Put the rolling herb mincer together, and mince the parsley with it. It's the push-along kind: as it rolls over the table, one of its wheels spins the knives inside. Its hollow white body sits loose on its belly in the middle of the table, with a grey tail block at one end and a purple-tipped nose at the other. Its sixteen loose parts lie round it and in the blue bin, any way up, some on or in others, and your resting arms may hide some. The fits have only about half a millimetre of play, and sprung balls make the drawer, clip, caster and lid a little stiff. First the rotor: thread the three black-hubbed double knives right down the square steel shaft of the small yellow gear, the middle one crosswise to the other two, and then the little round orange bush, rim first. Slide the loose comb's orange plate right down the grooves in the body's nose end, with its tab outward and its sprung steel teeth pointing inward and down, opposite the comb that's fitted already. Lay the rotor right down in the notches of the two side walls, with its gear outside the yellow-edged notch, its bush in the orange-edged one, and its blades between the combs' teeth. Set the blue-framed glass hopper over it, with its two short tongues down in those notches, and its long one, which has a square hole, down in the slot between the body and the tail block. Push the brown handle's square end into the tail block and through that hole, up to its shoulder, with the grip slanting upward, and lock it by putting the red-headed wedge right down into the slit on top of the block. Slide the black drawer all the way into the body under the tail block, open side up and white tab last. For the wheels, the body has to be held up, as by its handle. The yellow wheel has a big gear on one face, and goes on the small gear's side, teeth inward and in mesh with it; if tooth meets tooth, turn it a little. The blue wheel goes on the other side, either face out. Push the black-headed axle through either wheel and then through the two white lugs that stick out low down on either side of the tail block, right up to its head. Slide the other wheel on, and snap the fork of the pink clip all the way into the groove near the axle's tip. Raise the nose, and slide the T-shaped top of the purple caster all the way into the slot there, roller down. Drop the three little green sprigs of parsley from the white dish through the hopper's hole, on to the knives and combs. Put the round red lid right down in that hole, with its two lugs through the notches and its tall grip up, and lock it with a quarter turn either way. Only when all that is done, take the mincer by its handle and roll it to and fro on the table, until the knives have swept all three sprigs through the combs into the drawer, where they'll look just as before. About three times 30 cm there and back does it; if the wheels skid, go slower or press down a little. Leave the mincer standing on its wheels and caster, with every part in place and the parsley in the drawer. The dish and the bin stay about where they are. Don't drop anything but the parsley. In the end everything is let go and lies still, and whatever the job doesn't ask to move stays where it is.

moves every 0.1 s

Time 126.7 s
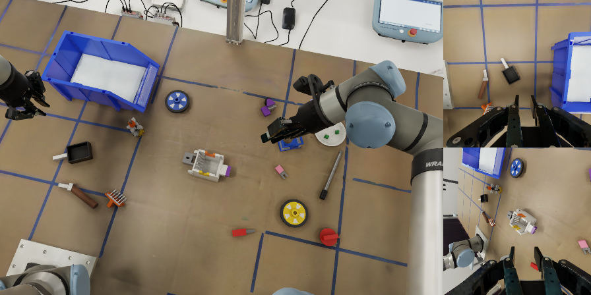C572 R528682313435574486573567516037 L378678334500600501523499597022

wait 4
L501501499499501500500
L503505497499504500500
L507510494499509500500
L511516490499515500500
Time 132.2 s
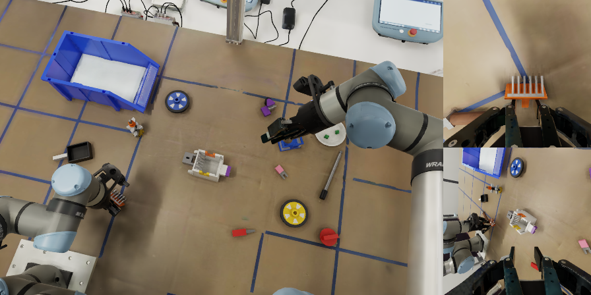C572 R528682313434574486573567516037 L407741278494600493578500437027

hold
L500501500500500500478
L500501500500500500488
L500501499500500500488
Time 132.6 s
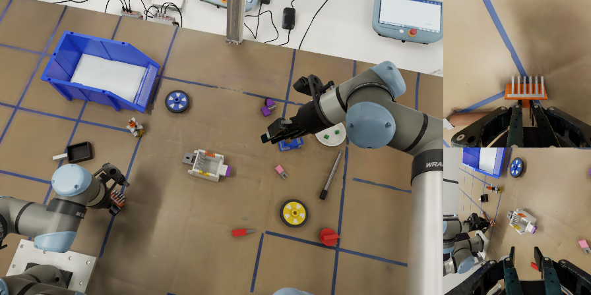C572 R528682313434574486573567516037 L407741278494600493578500437012

L500501499500500500488
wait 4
L500498499
L500495499
L500489499
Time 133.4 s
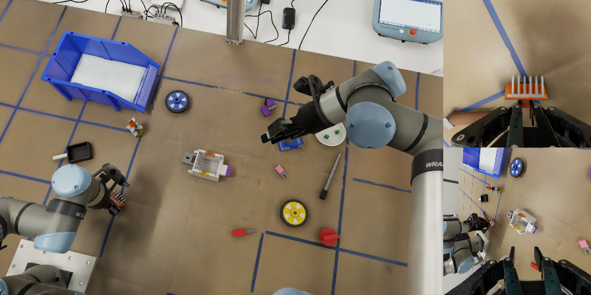C572 R528682313434574486573567516037 L407741277494600493578500437012

L500484500
L500479501
L500477501
L500480501
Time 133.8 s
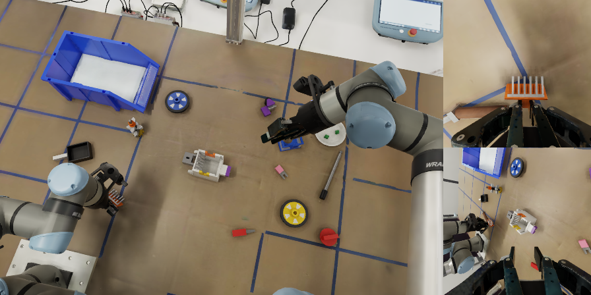C572 R528682313434574486573567516037 L407737277494600493578500437012

L500485501
L500491501
L500494501
L501497501
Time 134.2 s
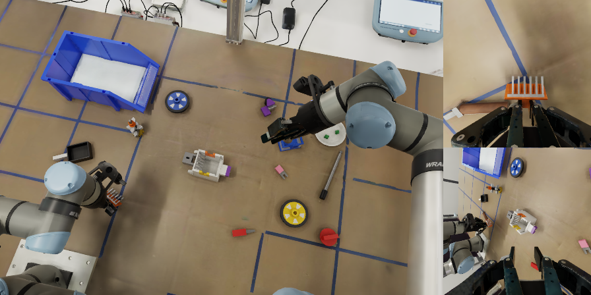C572 R528682313434574486573567516037 L407734277494600493578500437012

L501498501
hold
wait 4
L502500502500498499490
L505499504500495499490
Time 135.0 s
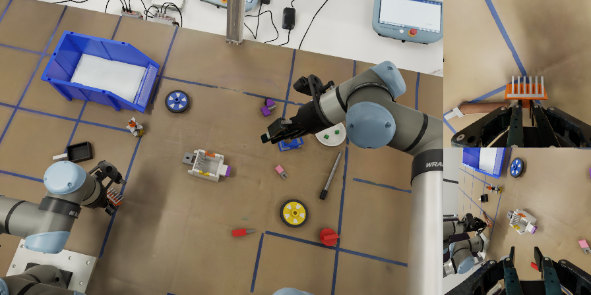C572 R528682313434574486573567516037 L407733278494600493578500438012

L509497507501492498490
L514496511501489498490
L519494514501486497490
L524493517502483497490
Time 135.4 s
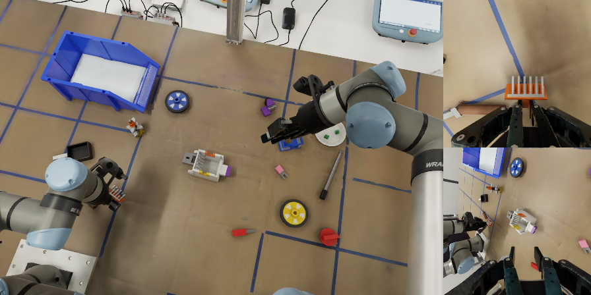C572 R528682313434574486573567516037 L410732280497600494583499445012

L528491519502480496490
L532490521501477495490
L537489523501474494490
L541488525500472493490
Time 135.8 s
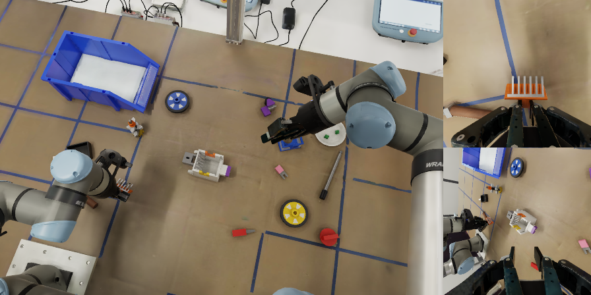C572 R528682313434574486573567516037 L417730285502600495592496461012

L544487525500470493490
L548486526499468493490
L551486526498467492490
L554485526497466492490
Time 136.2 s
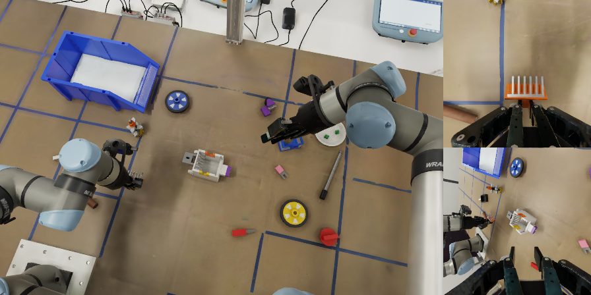C572 R528682313434574486573567516037 L429727291509600496599490486012

L557484525496465491490
L560483525495464491490
L562483523493463491490
L564483522492463491490
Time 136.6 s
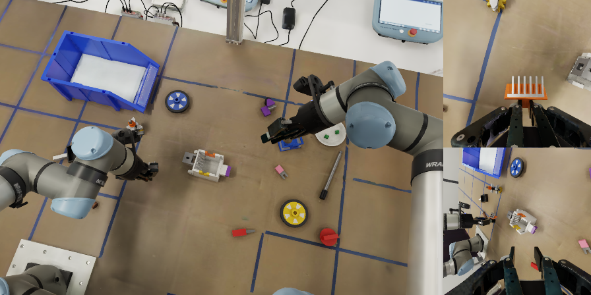C572 R528682313434574486573567516037 L443723297518598496597483516012

L565483520491463491490
L565483518490463491490
L566482516489463491490
L566482514487464491490
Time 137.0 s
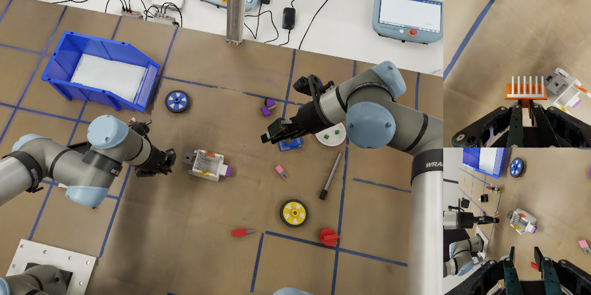C572 R528682313434574486573567516037 L458719302527596495586479547012

L565482512486465492490
L564483510486467492490
L562484507485468493490
L560485505485470493490
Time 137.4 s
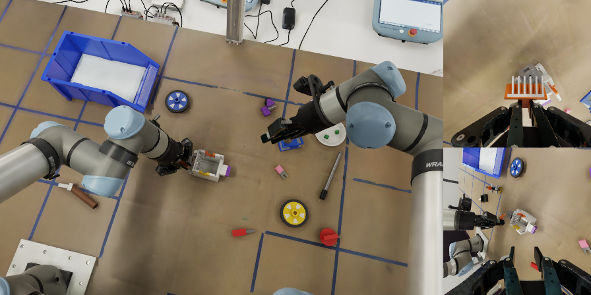C572 R528682313434574486573567516037 L474715305535593493568480571012

L558485504485471494490
L555485502485473494490
L551486501485475495490
L547487500486477495490
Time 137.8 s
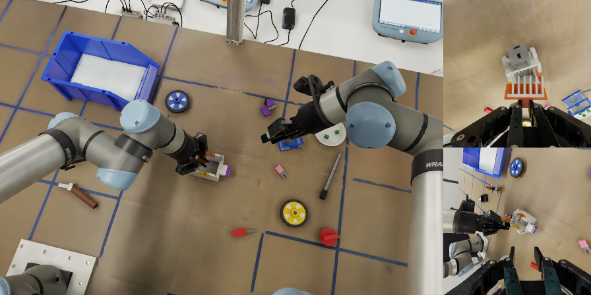C572 R528682313434574486573567516037 L487711305541591490548487587012

L543489499487480496490
L538490498488482497490
L533491498489485497490
L528493498491487498490
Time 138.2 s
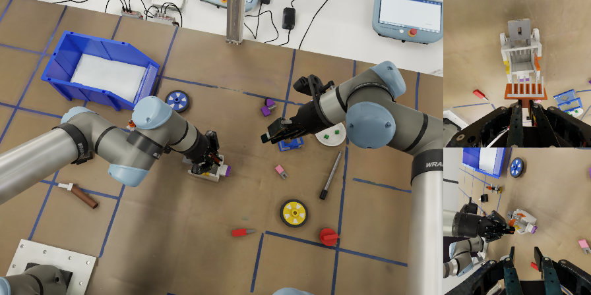C572 R528682313434574486573567516037 L497709305546588488534495594012

L522494498492490498490
L516496499494493499490
L510498499496495499490
L506499500498497500490
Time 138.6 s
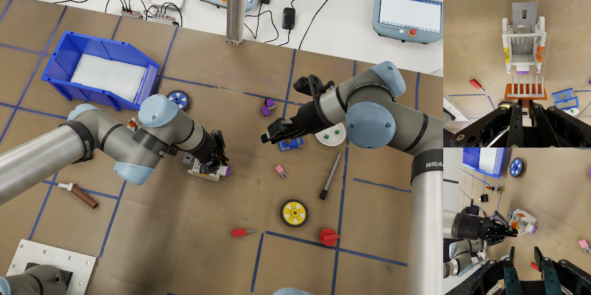C572 R528682313434574486573567516037 L501708305548587487527500596012

L502500500
hold
hold
hold
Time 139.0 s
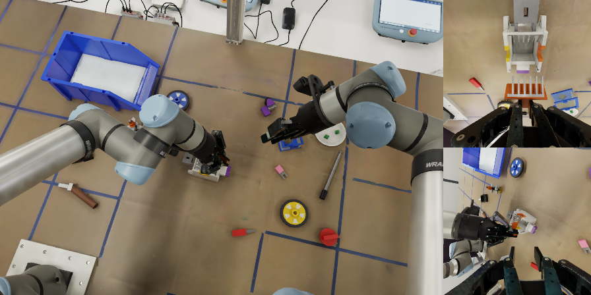C572 R528682313434574486573567516037 L502708305548587487526500597012

hold
L500505500
L500509500
L500510500
L500513499
L500514498
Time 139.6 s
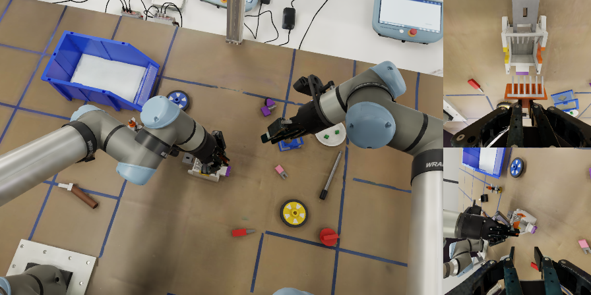C572 R528682313434574486573567516037 L502710305548587487526500597012

L500514498
L500514498
L500513499
L500512499
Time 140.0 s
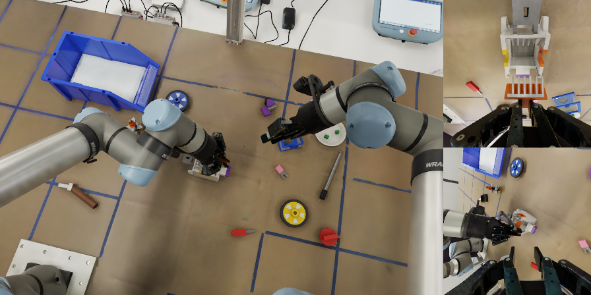C572 R528682313434574486573567516037 L502713305548587487526500597012

L500511499
L500509499
L499508499
L499507499
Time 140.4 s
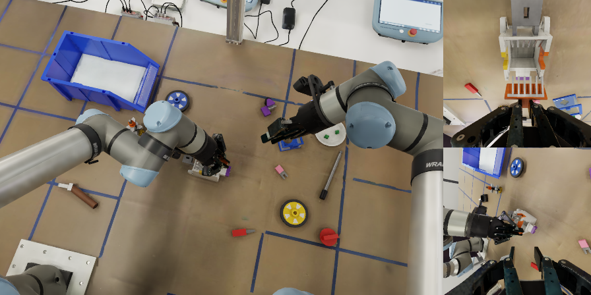C572 R528682313434574486573567516037 L502715305548587487526500597012

L499506499
L499506499
L499506499
L499506499
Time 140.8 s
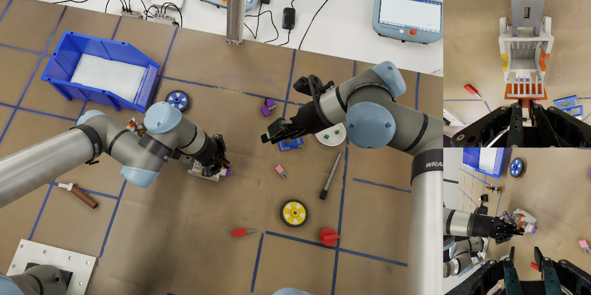C572 R528682313434574486573567516037 L502716305548587487526500597012

L499506499
L499505499
L499504499
L500504499
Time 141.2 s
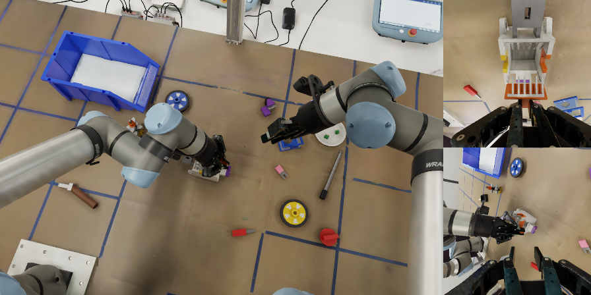C572 R528682313434574486573567516037 L502717305548587487526500597012

L500504499
L500504499
L500504499
L499504499
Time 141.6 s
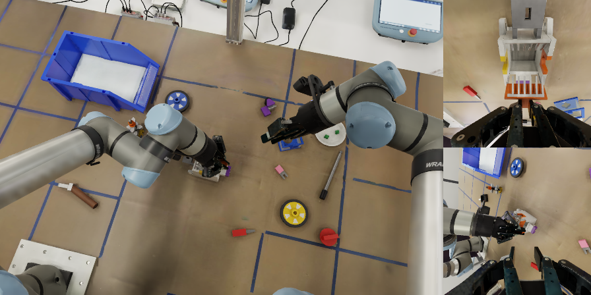C572 R528682313434574486573567516037 L502718305548587487526500597012

L499503499
L499504500
L500504500
L500503500
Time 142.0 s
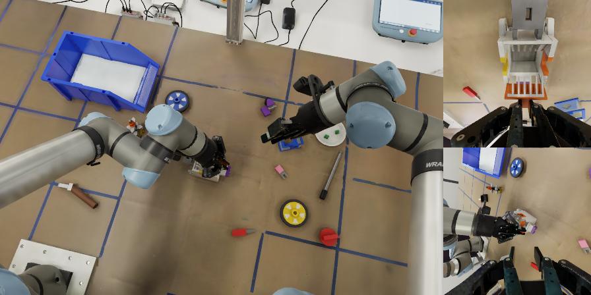C572 R528682313434574486573567516037 L502719305548587487526500597012

L500503500
L500503500
L500503499
L499502499
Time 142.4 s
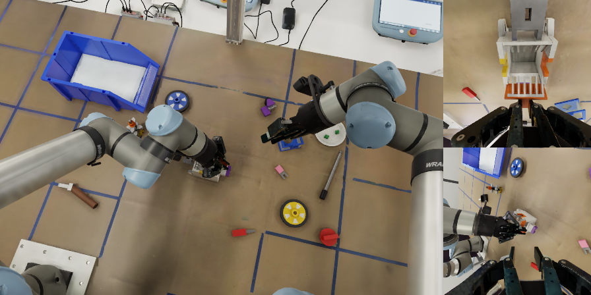C572 R528682313434574486573567516037 L502719305548587487526500597012

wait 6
L500502501
L500504500
L500506500
L501508500
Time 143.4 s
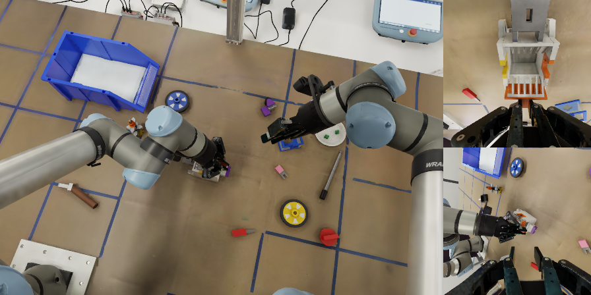C572 R528682313434574486573567516037 L502720304548587487526500597012

L501508500
L501507500
L500507500
L500506500
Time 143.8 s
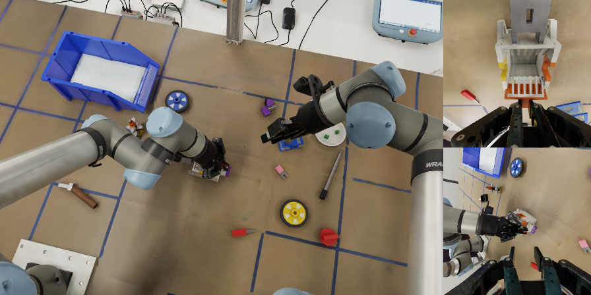C572 R528682313434574486573567516037 L502722304548587487526500597012

L500506500
L500506500
L500505500
L500505500
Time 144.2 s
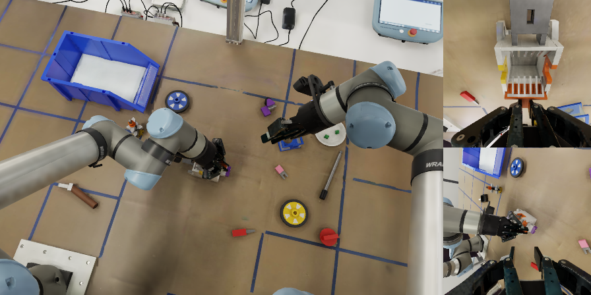C572 R528682313434574486573567516037 L502723304548587487526500597012

L500505500
L501505500
L501505500
L501505500
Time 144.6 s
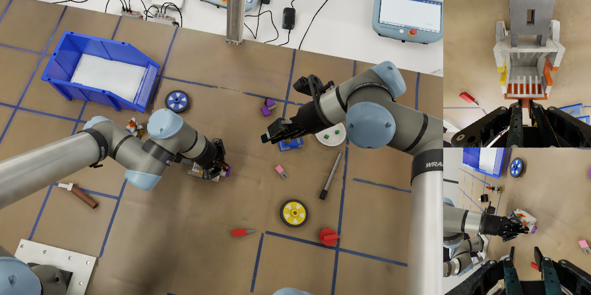C572 R528682313434574486573567516037 L502724304548587487526500597012

L500505500
L500505500
L500504500
L500504500
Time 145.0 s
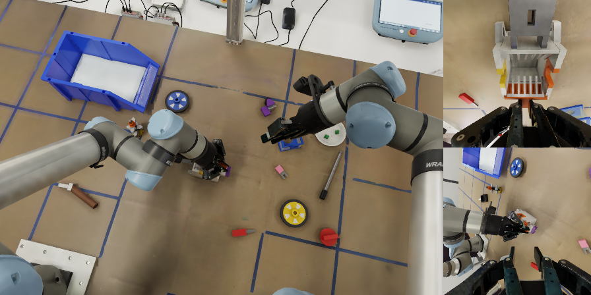C572 R528682313434574486573567516037 L502725304548587487526500597012

L500504500
L500503500
L500502500
hold
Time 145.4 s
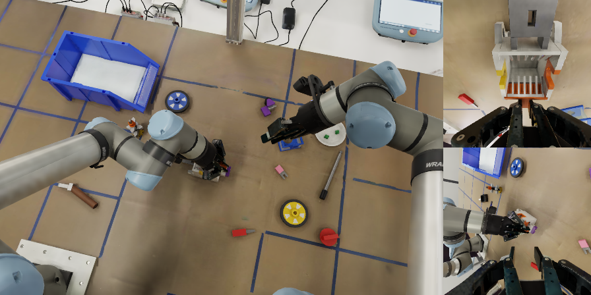C572 R528682313434574486573567516037 L502726304548587487526500597012

hold
hold
L501501500500500500514
L501501500500500500512
L501500500500500500512
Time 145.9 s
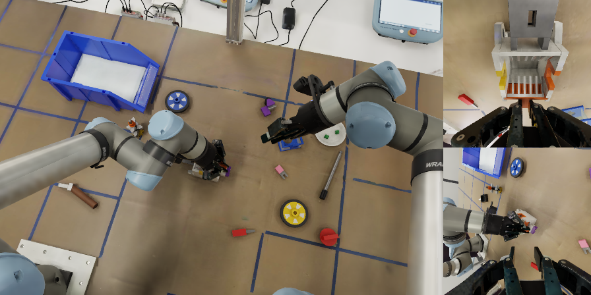C572 R528682313434574486573567516037 L502726304548587487526500597013

L500500500500500500512
L500499500500500500509
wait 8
L498495501
L495490502
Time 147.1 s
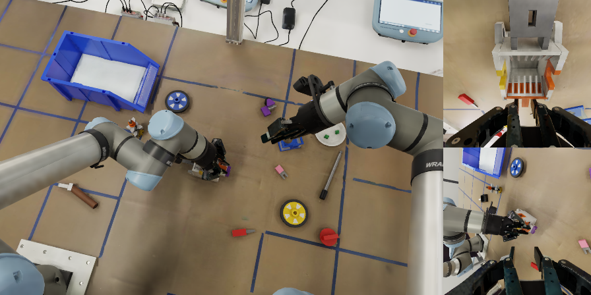C572 R528682313434574486573567516037 L502726304548587487526500597024

L493488502
L491484503
L490483503
L490484503
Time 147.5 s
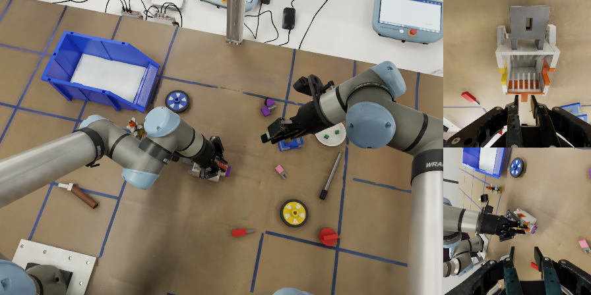C572 R528682313434574486573567516037 L500722305548587487526500596024

L489483502
L489483502
L490484502
L492488502
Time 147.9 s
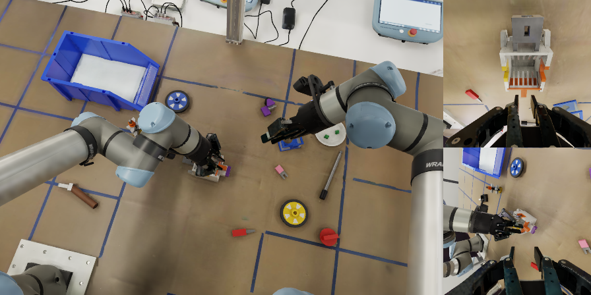C572 R528682313434574486573567516037 L498718306548587487526500596024

L494493501
L496496501
L498499500
hold
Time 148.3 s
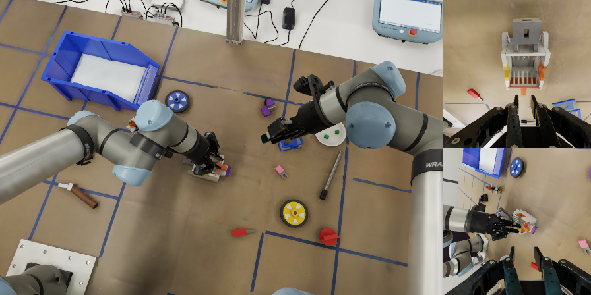C572 R528682313434574486573567516037 L497716306548587487526500597024

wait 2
L493501505
L477500519498499499500
L451499537497497497500
L421497556496494495500
L392495571495492493500
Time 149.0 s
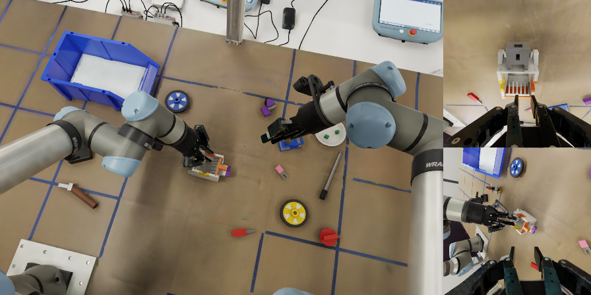C572 R528682313434574486573567516037 L486716314550586486524502597024

L408495558496493494500
L392493561497491491500
L379491558498489489500
L401492545499491491500
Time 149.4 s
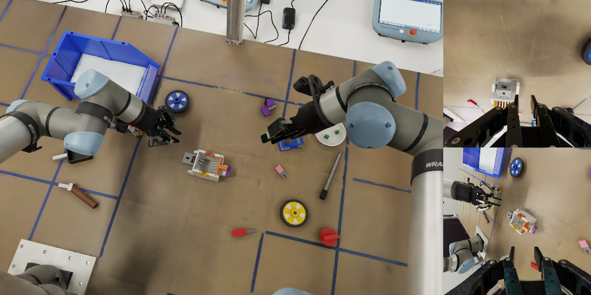C572 R528682313434574486573567516037 L460714329557582487517504598024

L389490544500489489500
L386489539501488488500
L383487535502487487500
L391487528503487488500
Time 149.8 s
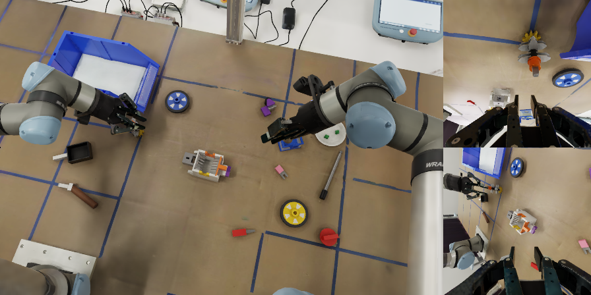C572 R528682313434574486573567516037 L433712339565576493508502600024

L414489519503489490500
L442493512502493493500
L466496506501496496500
L483498503501498498500
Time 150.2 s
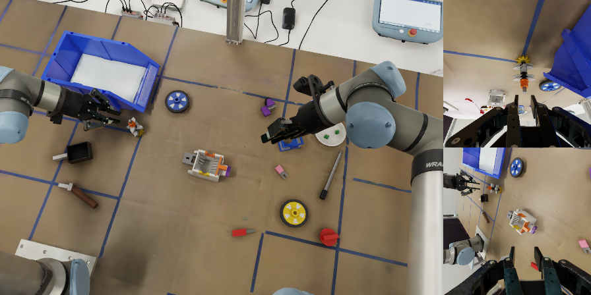C572 R528682313434574486573567516037 L417710342570571500501500600024

L492499501
L497499501
L498500501
L499500500
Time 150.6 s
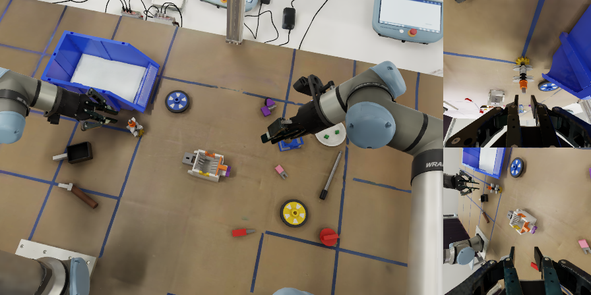C572 R528682313434574486573567516037 L415710342571571500500499600024

hold
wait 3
L503503500500500500505
L506505501499500500505
L509508501499500500505
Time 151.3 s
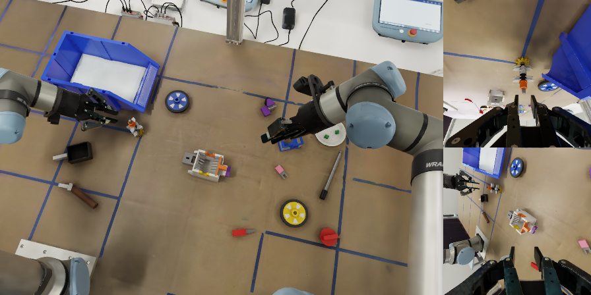C572 R528682313434574486573567516037 L415710342571571500500499600025

L511510500499499500505
L513513500
L515515500
L512513500
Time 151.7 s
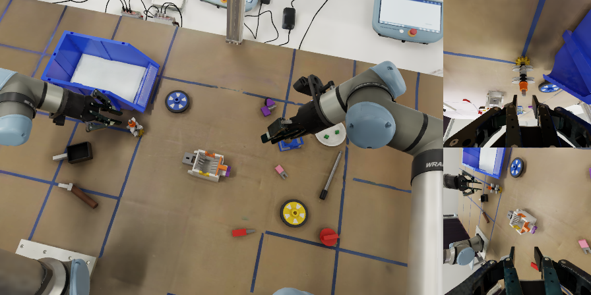C572 R528682313434574486573567516037 L418713342570571501499500600029

L513514500
L514515500
L512512500
L510510500
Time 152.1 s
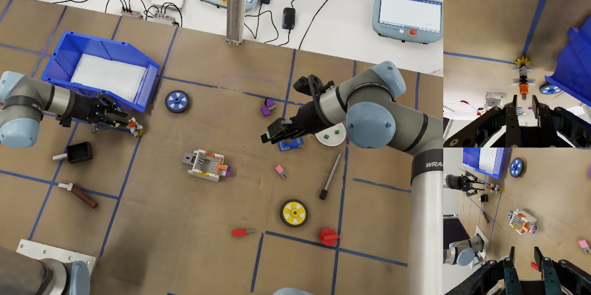C572 R528682313434574486573567516037 L421716343570571501499500600029

L507507500
L505506500
L505505500
L503504499500500500471
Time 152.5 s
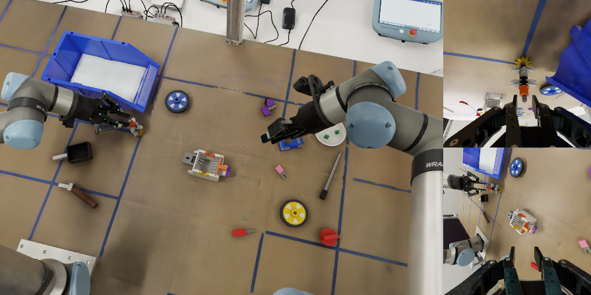C572 R528682313434574486573567516037 L423717343570571501499500600029

L503503499500500500471
L502502499500500500471
L501502500
L501502500500501500481
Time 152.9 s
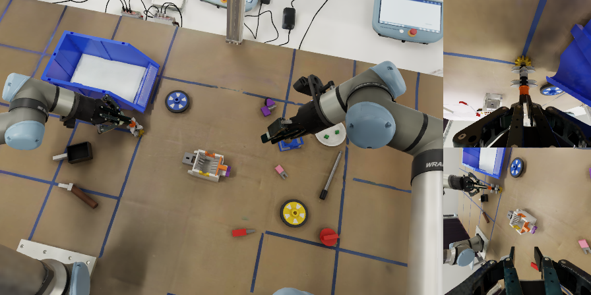C572 R528682313434574486573567516037 L423717342570571501499499600008

L501501500500501500492
L500501500499501500492
L500501500499500500492
hold
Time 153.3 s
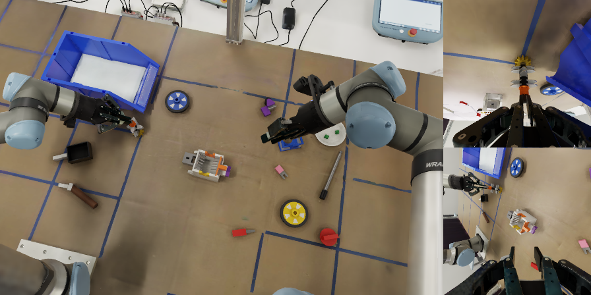C572 R528682313434574486573567516037 L423717343571571501500499600008

hold
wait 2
L500499499
L500496499
L500490499
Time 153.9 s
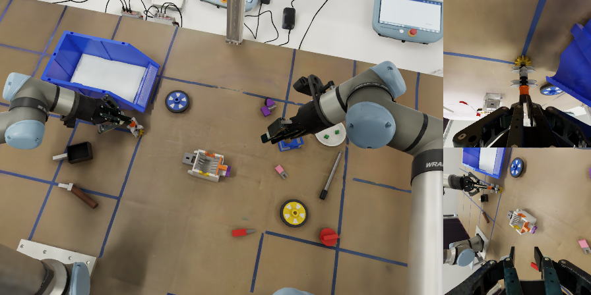C572 R528682313434574486573567516037 L423717342571571500499500600008

L500485499
L500479500
L500476501
L500479501
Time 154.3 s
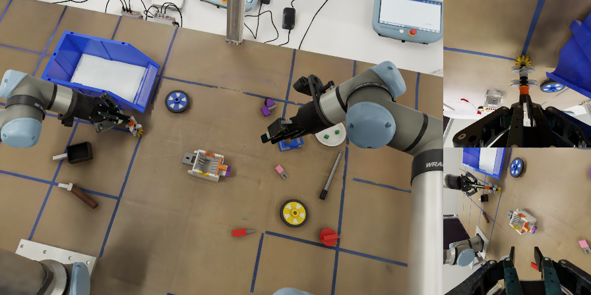C572 R528682313434574486573567516037 L423713342571571500499500600008

L500478501
L500478501
L500476501
L499475501
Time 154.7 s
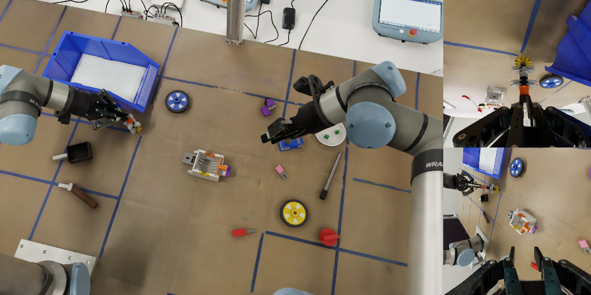C572 R528682313434574486573567516037 L423708342571571500500500600008

L499479501
L499479501
L500478501
L500476501
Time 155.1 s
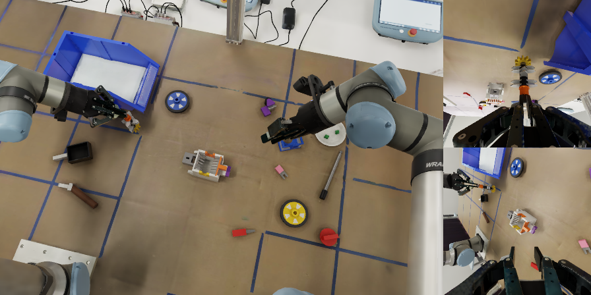C572 R528682313434574486573567516037 L423704342571571500500500600008

L500475501
L500479500
L500484500
L500490500
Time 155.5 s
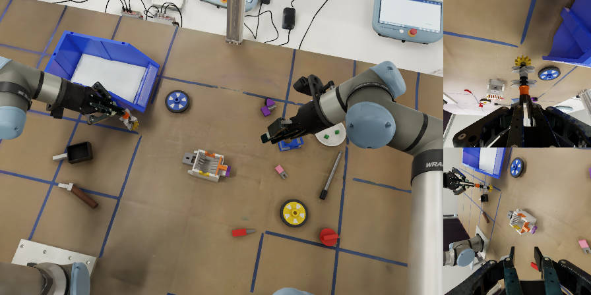C572 R528682313434574486573567516037 L423699342571571500500500600008

L500494501
L500496501
L500497501
L500498501
